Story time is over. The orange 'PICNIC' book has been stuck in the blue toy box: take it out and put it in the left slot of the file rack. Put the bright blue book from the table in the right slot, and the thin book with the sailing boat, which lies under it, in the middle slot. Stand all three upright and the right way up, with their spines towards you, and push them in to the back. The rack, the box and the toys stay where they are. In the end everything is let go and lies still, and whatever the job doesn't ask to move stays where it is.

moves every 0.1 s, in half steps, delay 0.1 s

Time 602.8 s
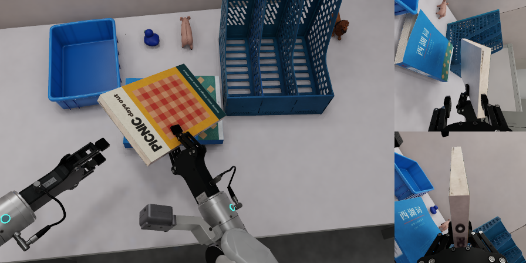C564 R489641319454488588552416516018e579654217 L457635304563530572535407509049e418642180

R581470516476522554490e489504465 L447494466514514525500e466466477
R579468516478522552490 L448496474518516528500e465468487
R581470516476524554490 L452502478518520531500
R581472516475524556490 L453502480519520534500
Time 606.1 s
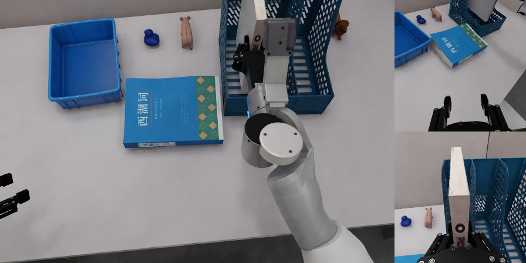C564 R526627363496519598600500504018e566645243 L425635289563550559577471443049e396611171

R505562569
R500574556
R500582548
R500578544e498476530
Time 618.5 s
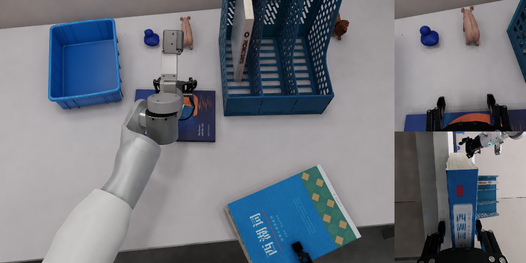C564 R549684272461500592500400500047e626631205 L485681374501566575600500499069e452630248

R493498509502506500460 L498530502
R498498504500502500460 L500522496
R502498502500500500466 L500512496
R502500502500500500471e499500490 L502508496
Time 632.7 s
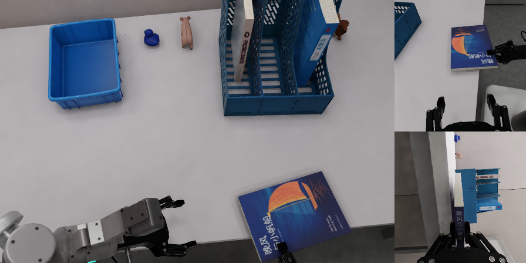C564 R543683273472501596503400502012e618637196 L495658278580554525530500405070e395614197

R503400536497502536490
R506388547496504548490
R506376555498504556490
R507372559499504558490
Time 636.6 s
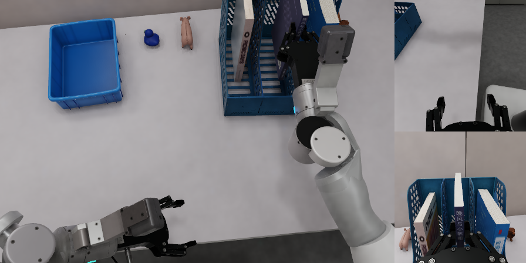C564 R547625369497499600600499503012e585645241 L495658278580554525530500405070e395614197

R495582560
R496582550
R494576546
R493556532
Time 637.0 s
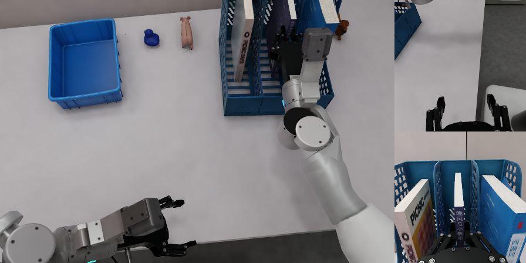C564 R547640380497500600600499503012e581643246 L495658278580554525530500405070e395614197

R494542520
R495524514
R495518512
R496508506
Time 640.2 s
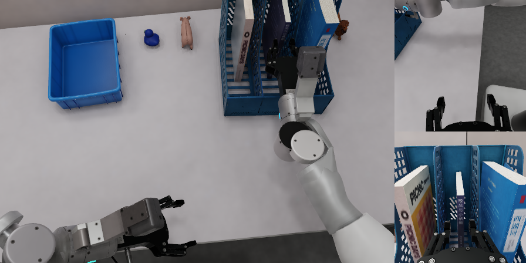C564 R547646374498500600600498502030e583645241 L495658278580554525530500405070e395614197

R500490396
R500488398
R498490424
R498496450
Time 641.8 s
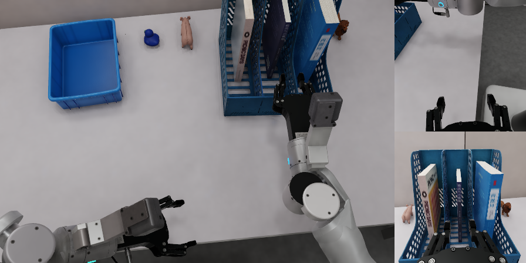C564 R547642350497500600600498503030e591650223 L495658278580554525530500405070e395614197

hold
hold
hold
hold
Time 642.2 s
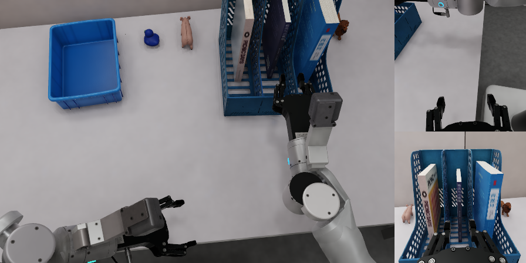C564 R547642350497500600600498503030e591650223 L495658278580554525530500405070e395614197

done
